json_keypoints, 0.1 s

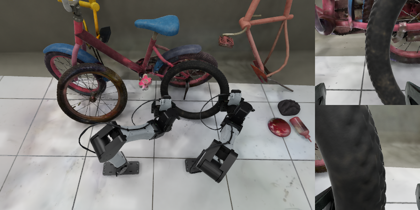R 323 -379 219, 97 -9 -22, -7 -99 10, 84. L 317 -11 202, 98 4 -19, 3 -100 -8, 82. Camera -196 34 980, 53 -2 -85, -4 -100 0
{"right": {"points": [206.3, -368.9, 245.4, 326.4, -327.8, 214.4, 319.4, -430.9, 224.4]}, "left": {"points": [199.1, -15.9, 224.9, 318.0, -62.0, 197.9, 315.4, 39.7, 205.6]}}

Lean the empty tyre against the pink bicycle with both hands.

{"right": {"points": [176.2, -362.1, 242.5, 292.3, -309.6, 213.8, 294.3, -412.8, 219.0]}, "left": {"points": [168.2, -9.2, 225.8, 286.4, -60.8, 204.6, 284.9, 42.4, 197.7]}}
